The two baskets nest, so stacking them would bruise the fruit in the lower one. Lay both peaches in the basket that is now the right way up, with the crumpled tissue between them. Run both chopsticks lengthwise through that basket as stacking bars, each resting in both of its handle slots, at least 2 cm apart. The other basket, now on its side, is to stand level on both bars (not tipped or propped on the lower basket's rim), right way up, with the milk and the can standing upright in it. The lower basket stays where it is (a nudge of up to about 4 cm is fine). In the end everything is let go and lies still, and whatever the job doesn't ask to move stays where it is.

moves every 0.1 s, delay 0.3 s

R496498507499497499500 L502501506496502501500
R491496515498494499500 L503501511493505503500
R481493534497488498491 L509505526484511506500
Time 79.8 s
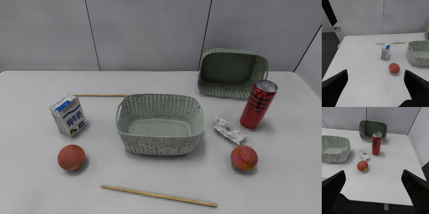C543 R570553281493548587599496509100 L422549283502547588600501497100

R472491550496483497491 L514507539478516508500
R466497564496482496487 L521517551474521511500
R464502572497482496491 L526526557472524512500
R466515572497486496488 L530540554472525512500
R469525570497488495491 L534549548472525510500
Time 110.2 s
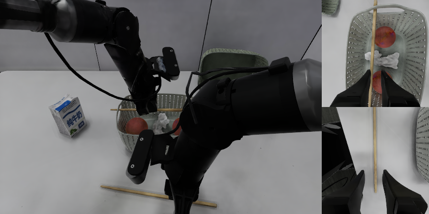C543 R507597295488599507518495598030 L494587343527594518510516402017

R495501504 L421488498503461489523
R495501504 L422489498503461487532
R495501504 L423489498503461485523
R496501504 L433488499503467485511
R498501502 L443487499503472487500
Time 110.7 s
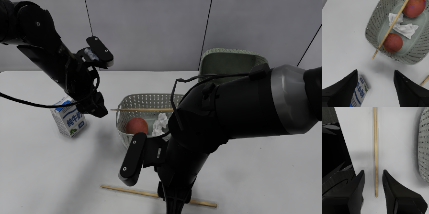C543 R505598295489599507518495598030 L461582341524592530556512418068

L459488500503481491500
L471490501503486494500
L484492502502492497500
L492494501502496499500
L495495501
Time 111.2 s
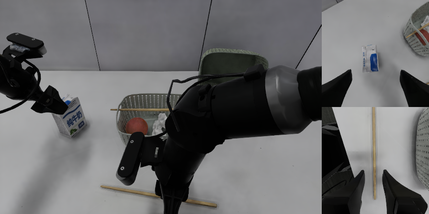C543 R504598296488599508517494598030 L437579339524588540586500449085

L496495501
L496495501
L497496501
L498497501
L498498501
L499499501
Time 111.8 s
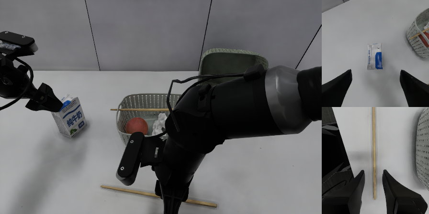C543 R504598296488599508517494598030 L435578339524587542588499452085

hold
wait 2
R499509501
R498518502
R497530503
R497539503
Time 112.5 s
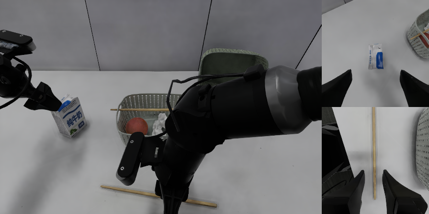C543 R504599296488599508517494598030 L435578340524587543588499453085

R498534503
R499525503
R500513502
R502506501
R502504501500500500469
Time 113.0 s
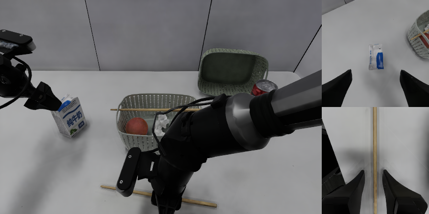C543 R502611297488599508517494598030 L435578340524587543588499453085

R502504501500500500469
R503505501500500499484
R504504500500500499495
R504504500500500499495
R504504500500500499495
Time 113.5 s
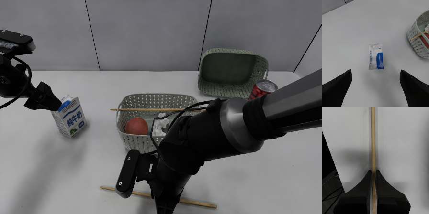C543 R501612297487599509517494598005 L435578340524587543588499453085

R504497500
R504490500
R504478499
R504466499
R502465500
R499469501
R499480500
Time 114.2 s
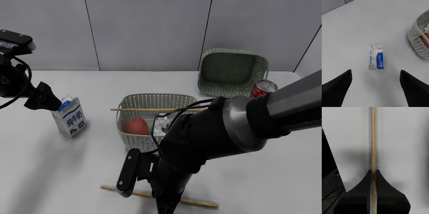C543 R502610297488599509517494598005 L435578340524587543588499453085

R498486500
R498490500
R498490501
R497490501
R497490501
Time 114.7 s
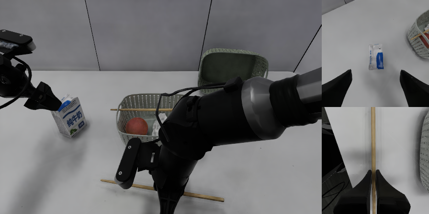C543 R503603297490599508517493598005 L435578340524587543588499453085

R498493500
R499496500
R499498499
hold
hold
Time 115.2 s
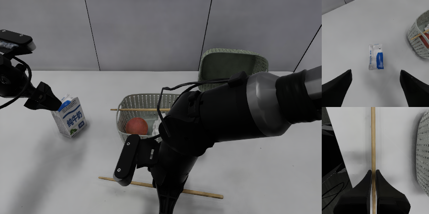C543 R502601298488599509517493598005 L435578340524587543588499453085

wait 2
R499495506
R498490511
R495477524501497501495
R493468535501495501495
R490459547502491502495
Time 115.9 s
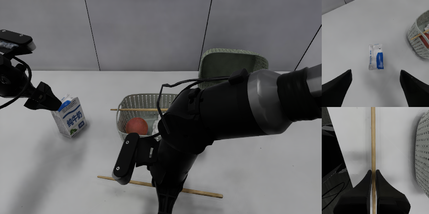C543 R501600298488599509516493598005 L435578340524587543588499453085

R488457553502488503495
R488464556500488505495
R488472557498489507495
R490487553497493507495
R492498547497497506495
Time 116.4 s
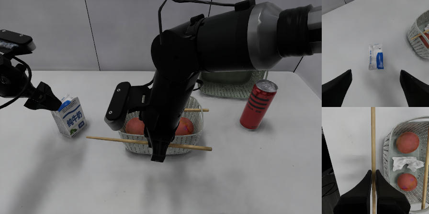C543 R496583316482598511507490599005 L435578340524587543588499453085

R495513534497500503495
R497523524497502502495
R498527512
R499526507
R499518504
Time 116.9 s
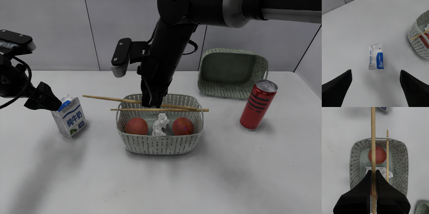C543 R493578336472596508502492600005 L435578340524587543588499453085

R500513503
R501510502
R501509502
R501509502
R501509501
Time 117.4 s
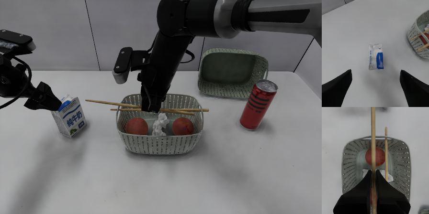C543 R492583338471595507503493600005 L435578340524587543588499453085

R502508501
R501505501
hold
hold
hold
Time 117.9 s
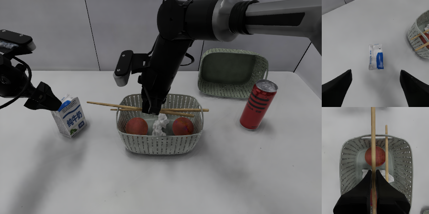C543 R492585338471596507503494600005 L435578340524587543588499453085

hold
R504500500
R508502500
R512502500
R514500500
R515496501
R515496501
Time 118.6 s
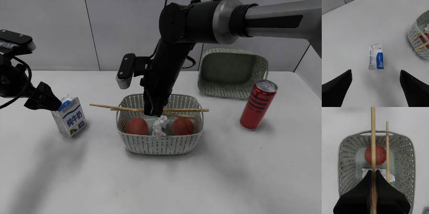C543 R494587338472596506503495600005 L435578340524587543588499453085

R520497500
R526499500
R530501500
R531501500501500499495
R530502499
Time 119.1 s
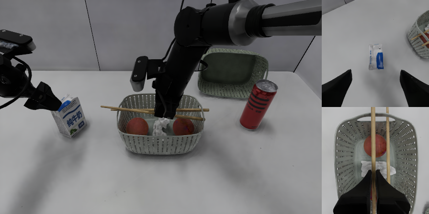C543 R501588338472596506503495600005 L435578340524587543588499453085

R530502499501499498495
R520502499501499494495
R510502499500500489495
R505501499500500487495
R502502498500500487495
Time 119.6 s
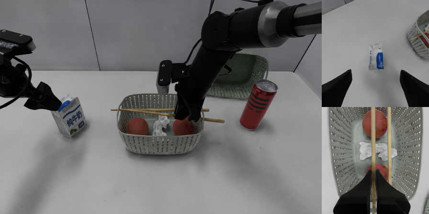C543 R513590338473596506503494600005 L435578340524587543588499453085

R501502497499499491495
R501501497499500495495
R501500498
R501499498
R501499498
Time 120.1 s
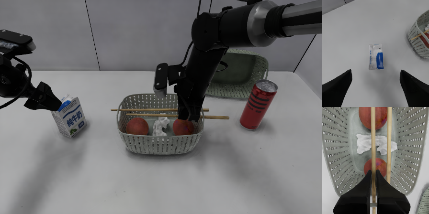C543 R514591339485599507503493600005 L435578340524587543588499453085

R501499498
hold
hold
hold
hold
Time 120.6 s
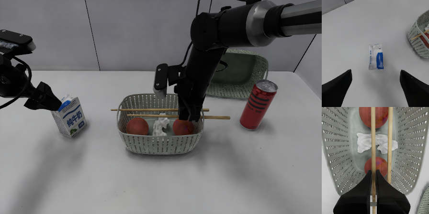C543 R515591339486599507503494600005 L435578340524587543588499453085

hold
R495500500
R491501500500499499495
R489501499
R489501499
R489501500
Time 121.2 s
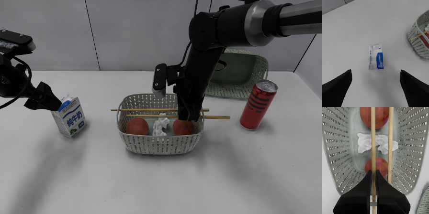C543 R514591339487599507503493600005 L435578340524587543588499453085

R489500500
R490500500
R491500500
R495501500
R498501500
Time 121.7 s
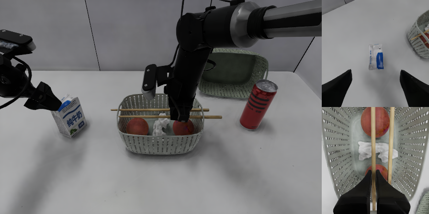C543 R509591339488599507502494600005 L435578340524587543588499453085

R498501499
R495501497500500501495
R492501495
R489502494
R491503492500500502495
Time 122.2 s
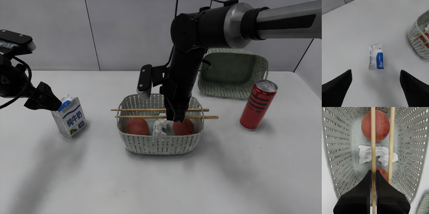C543 R507591338488599507502494600005 L435578340524587543588499453085

R493504492
R496504495
R497501498
R498500498
R499499499
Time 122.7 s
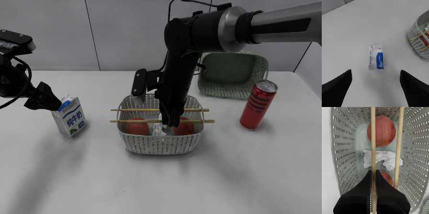C543 R504593336488599506501494600005 L435578340524587543588499453085

R499499499
R499499499
R499499499
hold
hold
hold
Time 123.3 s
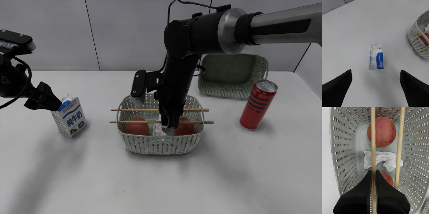C543 R504593336487599506501494600005 L435578340524587543588499453085

hold
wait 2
R500500500500500500514
R500500500500500500512
R500500500500500500508
hold
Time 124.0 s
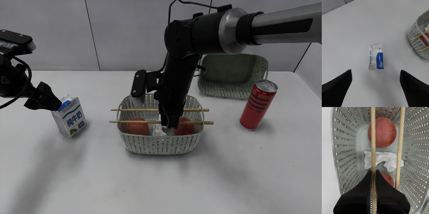C543 R504593335487599506502494600007 L435578340524587543588499453085

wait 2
R500491500
R501484500
R509476508507505496500
R517472517513509493500
R533471535522515487500
R546473549528518483500
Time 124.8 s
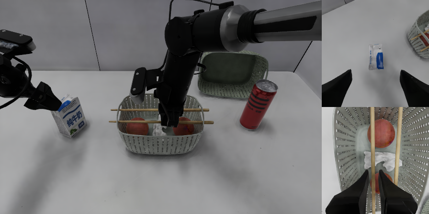C543 R504590335486599507502493600016 L435578340524587543588499453085

R555476560534520479509
R559479565537519478509
R559483565538518477512
R558485565538517476508
R557488563538517476511
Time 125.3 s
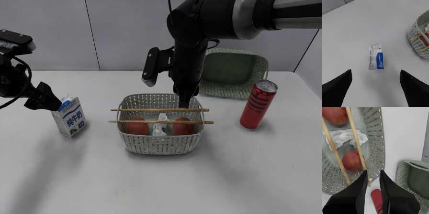C543 R518581351511591540517459590022 L435578340524587543588499453085

R558488561537517476508
R552487553533515479500
R546485545530514481500
R534484533523511486500
R525485524517508490500
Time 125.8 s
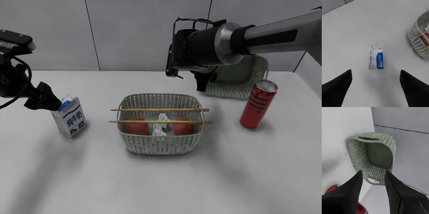C543 R539576375546552572513416553038 L435578340524587543588499453085

R516489514510505494500
R510493507506504496500
R507496504504503497500
R507497503503503498500
R506497502503502498500
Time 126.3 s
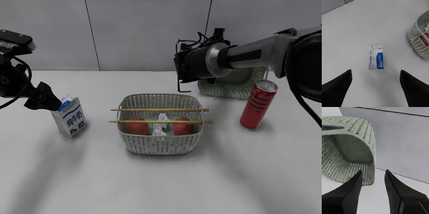C543 R549574386559527576504405531038 L435578340524587543588499453085

R506497502503502498500
R505498502502502498500
R504499501
R503499501
hold
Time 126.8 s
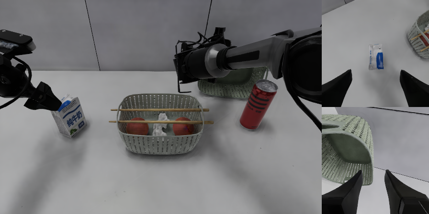C543 R549573387561525575503404529038 L435578340524587543588499453085

hold
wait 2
R505502505
R510504510
R517507518
R520509524
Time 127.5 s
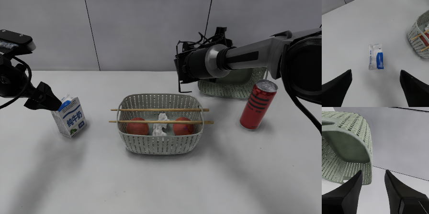C543 R551573387562523575503404528038 L435578340524587543588499453085

R516508523
R511506518
R504504511
R499503505499497500500
R497502503499497500475
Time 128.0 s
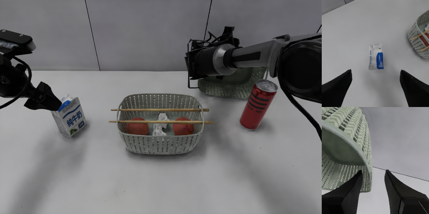C543 R558575394563523574503404527038 L435578340524587543588499453085

R496502502499498500475
R497503501499498500487
R497502501
R498501500
hold
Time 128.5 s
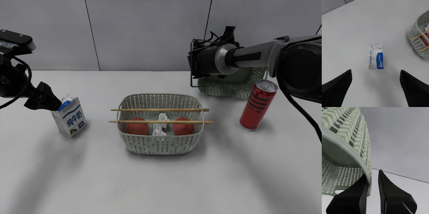C543 R559575396563523575503404527015 L435578340524587543588499453085

R500499506499500500493
R501497513500500500493
R502497512500500500489
R503498506500501501493
R502497502
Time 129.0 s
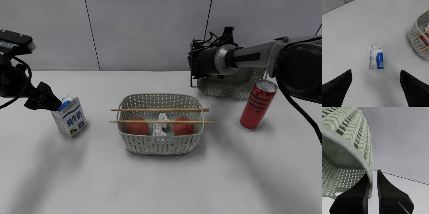C543 R558576397561523575502404528009 L435578340524587543588499453085

R501496501
R501495500
R501487500
R501480500
R501466499
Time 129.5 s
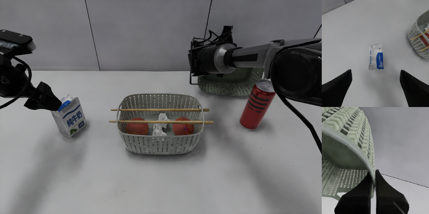C543 R559577400561524575502404529004 L435578340524587543588499453085

R501453499
R501453499
R501460499
R500476498
R500486498
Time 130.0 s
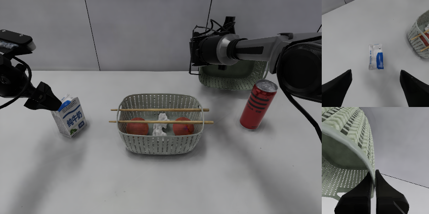C543 R559569400561525575502405530004 L435578340524587543588499453085

R501491498
R501491498
R501491498
R500491498
R501492498
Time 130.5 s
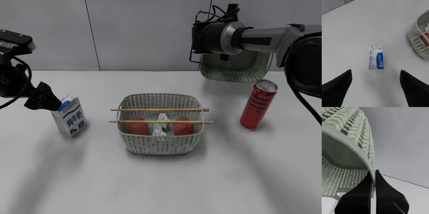C543 R559563400561525575502405530004 L435578340524587543588499453085

R501494499
R501496499
hold
hold
hold
hold
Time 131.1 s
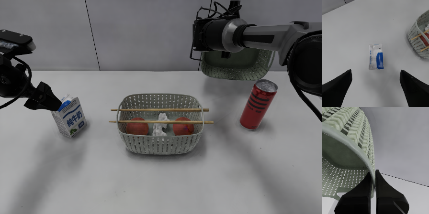C543 R559561400562524575503404528004 L435578340524587543588499453085

R501495499500501504496
R502489499500503509496
R503486495501506519496
R503485491502510527496
R501491485504514535496
R500498482505516539496
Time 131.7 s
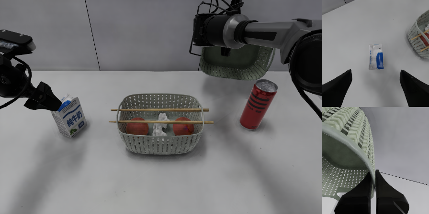C543 R559559400562528574509405528004 L435578340524587543588499453085

R495504478507518541496
R491508477508519542496
R486509476510520543496
R483510475511521542496
R478513472510522542496
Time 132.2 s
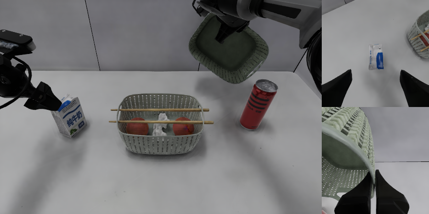C543 R558555393557553563558420515004 L435578340524587543588499453085

R473514471510522542496
R467513469510521542496
R460512467510521543496
R454511465508521543496
R451510463506521544496
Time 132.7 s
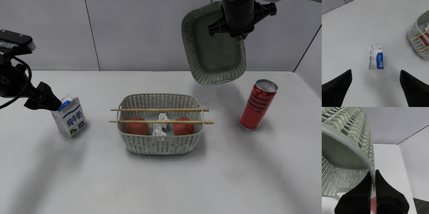C543 R553557380541573555591464480004 L435578340524587543588499453085

R449509460502521543496
R447507458499521542496
R446506455494522541496
R446505453491522540496
R447504452486522538496
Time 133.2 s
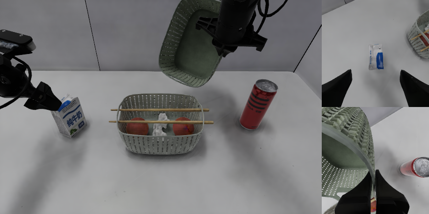C543 R538560363513585552584518449004 L435578340524587543588499453085

R448503452483522537496
R450504453478522534496
R453505452473522531496
R459507454470521528496
R463509455468520525496
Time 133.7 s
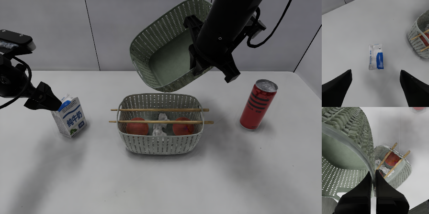C543 R519560343483591537545541421004 L435578340524587543588499453085

R471512465471517520496
R478514473475515517496
R486517485483511511496
R492521495490507506496
R495516502496504503496
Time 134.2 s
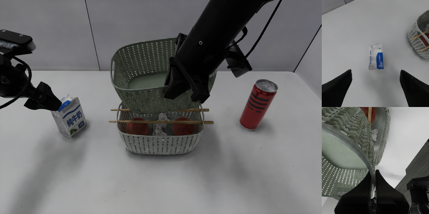C543 R505563326458590510509515402004 L435578340524587543588499453085

R496512505498503502496
R497509505
R497509504
R497509504
R497509504
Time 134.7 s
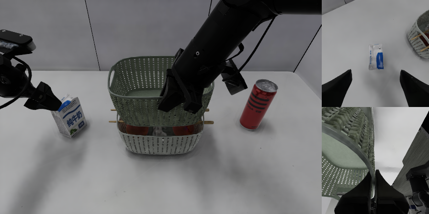C543 R503566322452588503502504400004 L435578340524587543588499453085

R498507504
R499504502
hold
hold
hold
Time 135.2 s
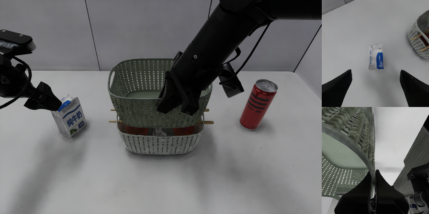C543 R503568323451587503501503400004 L435578340524587543588499453085

hold
R501504500501500499496 L501506503
R502508500502500498496 L502512506
R502512500 L505525512500499500500
R502513500 L508537516
R501511500 L510539517
R500510500 L510536516
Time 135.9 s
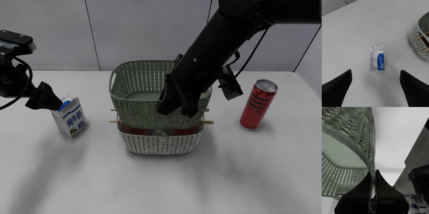C543 R503570323452587503500504400004 L434579341524586544589500454085

R500506500 L508527512
R499503499 L506520509
R499501499500499500532 L504512505500500500460
R499500499500500500532 L503507502499500500460
R499500498500500500523 L502505501499500500460
